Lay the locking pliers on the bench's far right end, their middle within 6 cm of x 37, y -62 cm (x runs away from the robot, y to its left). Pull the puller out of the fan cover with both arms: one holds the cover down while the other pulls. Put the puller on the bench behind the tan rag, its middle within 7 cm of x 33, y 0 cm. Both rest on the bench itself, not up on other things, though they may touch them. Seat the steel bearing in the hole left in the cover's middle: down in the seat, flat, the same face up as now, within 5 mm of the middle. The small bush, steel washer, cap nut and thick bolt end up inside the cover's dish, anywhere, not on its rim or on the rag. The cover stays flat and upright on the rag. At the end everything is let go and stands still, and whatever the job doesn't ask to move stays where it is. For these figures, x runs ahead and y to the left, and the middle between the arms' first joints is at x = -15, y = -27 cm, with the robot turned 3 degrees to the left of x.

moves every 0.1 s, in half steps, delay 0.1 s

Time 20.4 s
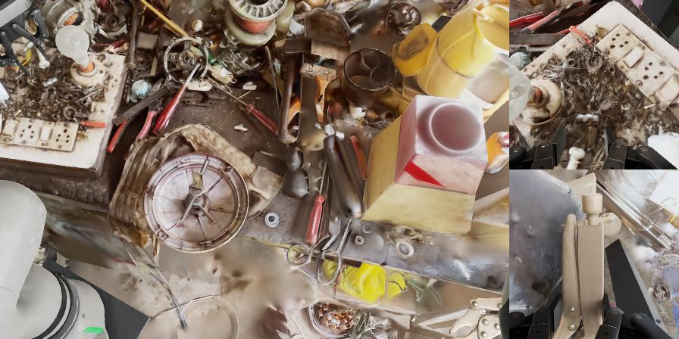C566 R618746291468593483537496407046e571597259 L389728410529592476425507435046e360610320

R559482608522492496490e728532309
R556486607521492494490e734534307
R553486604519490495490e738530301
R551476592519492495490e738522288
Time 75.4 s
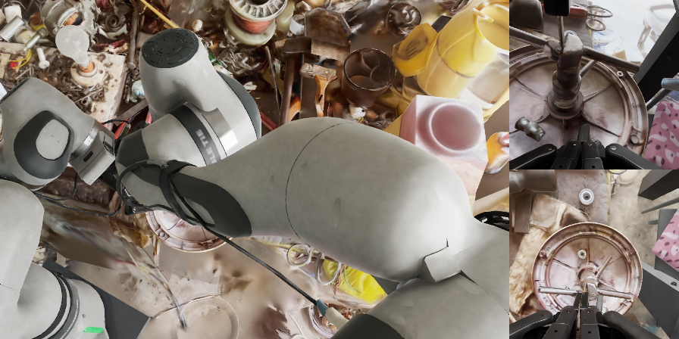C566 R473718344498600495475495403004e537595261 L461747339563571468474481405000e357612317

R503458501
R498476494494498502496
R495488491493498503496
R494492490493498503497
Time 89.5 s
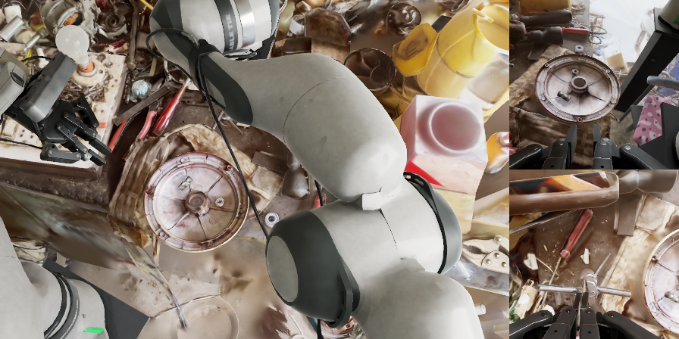C566 R485727393499599488475488404004e530640290 L433715352564571469474482405022e355607276

R503502497
R503502497
R503502497
R503502497
R503502497
R503502497
R503502497
R503502497500500500538
R503502497500500500538
R502500499500500500535
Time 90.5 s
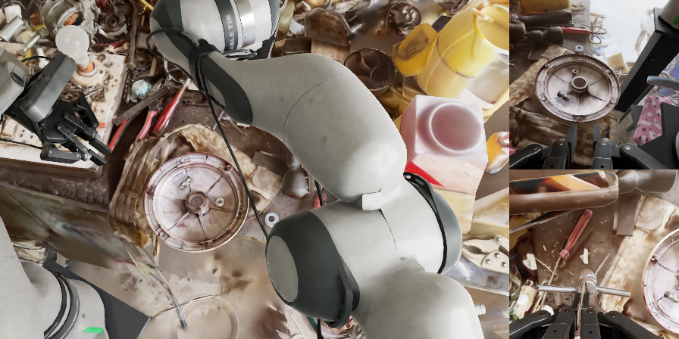C566 R485728392499599487475488404011e530640290 L433715352564571469474482405022e355607276

R502492506502500499525
R502486510503500501515
R502486510503500501506
R501486508
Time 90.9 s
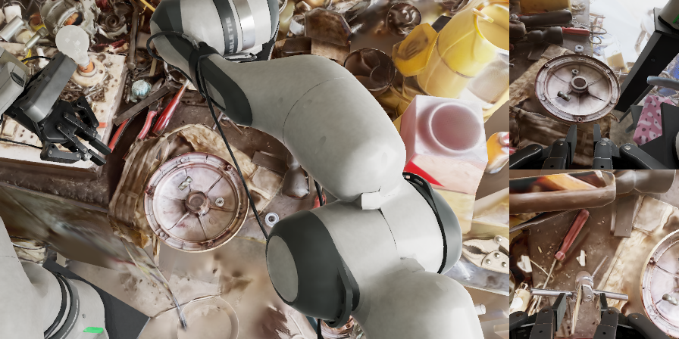C566 R485729391499599487475487404041e530640290 L433715352564571469474482405022e355607276

R500490506
R499492503
R498496501
hold
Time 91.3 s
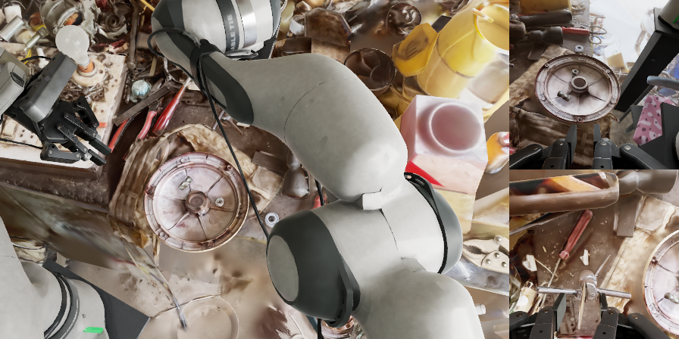C566 R486727393499599488475488404041e530640290 L433715352564571469474482405022e355607276

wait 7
R500480500
R501460502
R501426508
R501402513
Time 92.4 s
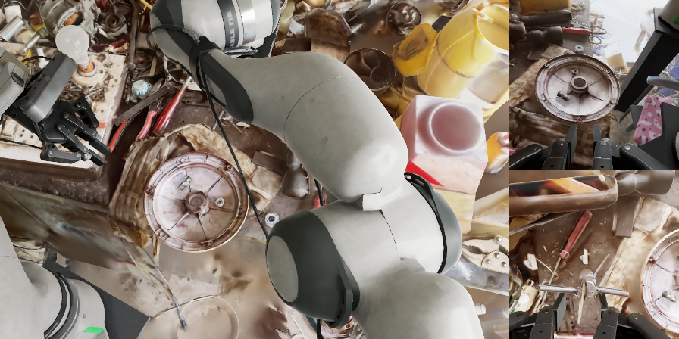C566 R486724392499599487476488404041e530639290 L433715352564571469474482405022e355607276

R507420495503502501500
R511450483503504501500
R524478452503508501500
R537492430503512503500
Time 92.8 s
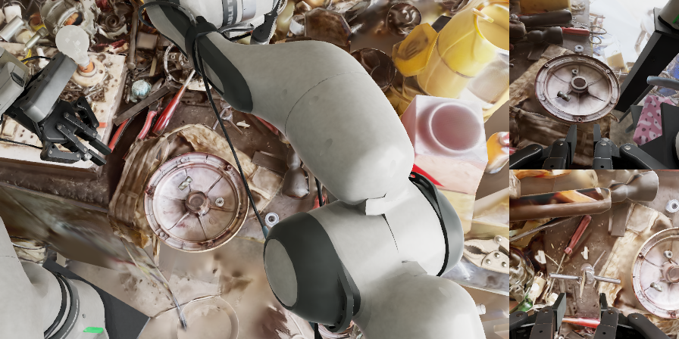C566 R486712393499599488476488404041e530635288 L433715352564571469474482405022e355607276

R546500409505518502500
R554502389505520502500
R555512371503520501500
R553536353502522499500
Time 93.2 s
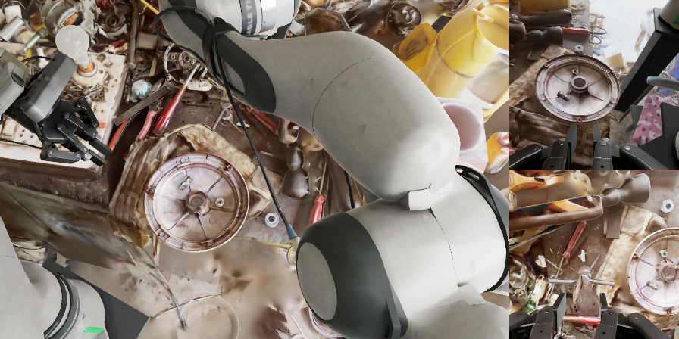C566 R490708388494600493471492405041e537618282 L433715352564571469474482405022e355607276

R549554350503524501500
R545554362507526502500
R546542375510528503500
R545532384512528504500
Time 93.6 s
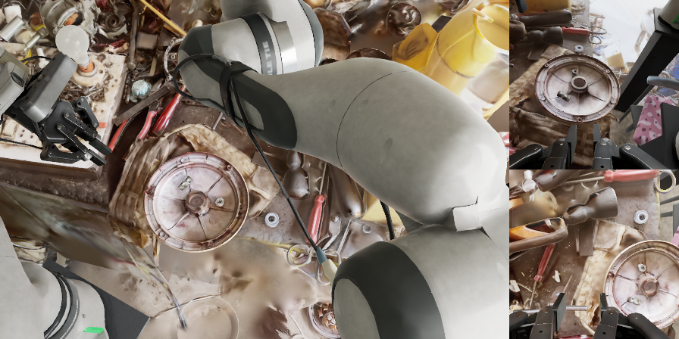C566 R495715371493600494462492408041e542603271 L433715352564571469474482405022e355607276

R542526392512528504500
R541524396515528505500
R540524399515528505500
R537524402515528505500
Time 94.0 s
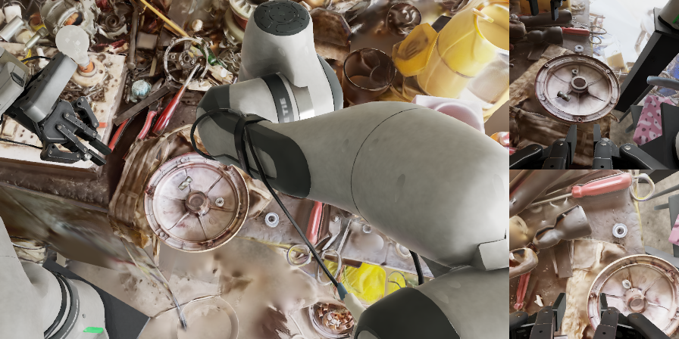C566 R500720356490599498452494412041e544594261 L433715352564571469474482405022e355607276

R536530405515528505500
R534534412515526505500
R533534419512524504500
R524524441511520502500
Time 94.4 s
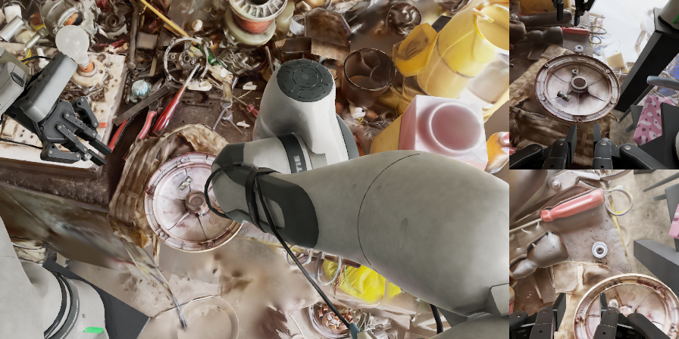C566 R505727343488599504443496418041e545589252 L433715352564571469474482405022e355607276

R519524460510516503500
R512522476510514503500
R511524483510512503500
R508524488507510502500
